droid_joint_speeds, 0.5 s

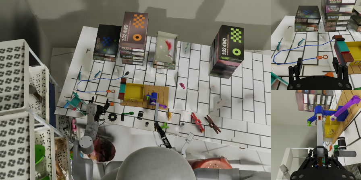R joints 23 55 -97 -119 140 -53 34, 336 -70 108, 90 44 -5, -1 -9 -100, 14. L joints 22 8 -2 -121 -6 25 -8, 459 229 125, 96 -13 -27, -13 -99 0, 69. Camera 68 54 1236, 38 -1 -93, 2 -100 2

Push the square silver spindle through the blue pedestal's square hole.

[-0.23, -0.08, 0.29, 0.09, -0.15, 0.16, -0.09, 1.00, 0.00, 0.00, 0.00, 0.00, 0.00, 0.00, 0.00, 0.00]
